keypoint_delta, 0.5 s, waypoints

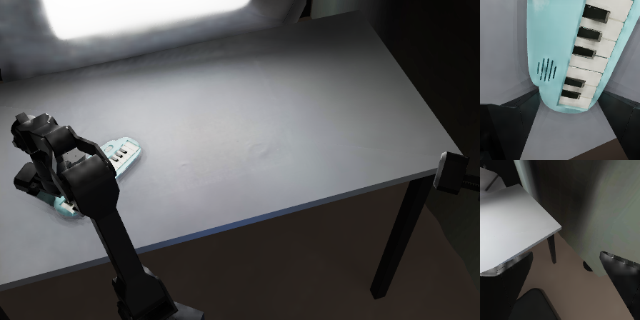R 426 806 608, 28 64 72, 94 -2 -34, 85. L -376 1075 729, 0 100 0, 93 0 -37, 67. Camera 1094, 0 78 62, 100 0 0

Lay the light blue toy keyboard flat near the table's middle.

R500500500 L499476500462500518537500489
